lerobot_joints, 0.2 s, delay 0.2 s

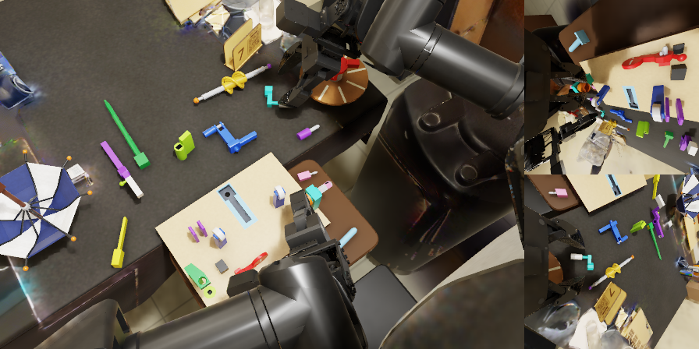R joints -32 -26 31 -88 11 54 52, 560 -166 47, 37 37 -85, 81 -59 9, 68. L joints -52 34 -101 -134 -150 -71 -34, 317 -42 70, 61 -45 -66, 74 1 67, 23. Camera 134 182 787, 35 -24 -91, -58 -82 0
{"right_j1.pos": -31.6, "right_j2.pos": -25.5, "right_j3.pos": 31.2, "right_j4.pos": -88.3, "right_j5.pos": 11.1, "right_j6.pos": 54.2, "right_j7.pos": 51.6, "right_grip.pos": 74, "left_j1.pos": -52.3, "left_j2.pos": 34.0, "left_j3.pos": -101.0, "left_j4.pos": -134.4, "left_j5.pos": -150.3, "left_j6.pos": -70.6, "left_j7.pos": -34.3, "left_grip.pos": 25}

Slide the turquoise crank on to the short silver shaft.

{"right_j1.pos": -32.4, "right_j2.pos": -23.9, "right_j3.pos": 31.8, "right_j4.pos": -84.8, "right_j5.pos": 11.5, "right_j6.pos": 53.0, "right_j7.pos": 50.2, "right_grip.pos": 75, "left_j1.pos": -52.3, "left_j2.pos": 34.0, "left_j3.pos": -101.0, "left_j4.pos": -134.4, "left_j5.pos": -150.3, "left_j6.pos": -70.6, "left_j7.pos": -34.3, "left_grip.pos": 0}
